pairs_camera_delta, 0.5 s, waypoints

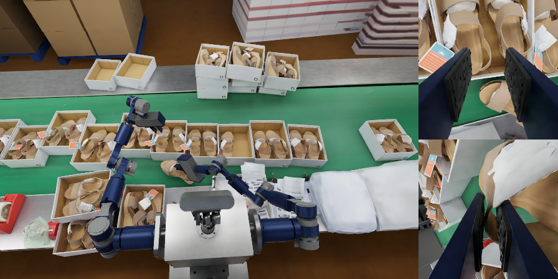R -184 156 1291, -67 2 74, 45 81 38, 9. L -292 -54 1293, 19 39 90, 98 -2 -20, 28. Camera 1300, 1 -56 -83

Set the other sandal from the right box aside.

R: position x=+0 y=+5 z=+8 rotation rx=-0.1 ry=-0.2 rz=+0.0 grip=-9 | L: position x=+0 y=+0 z=+0 grip=-1
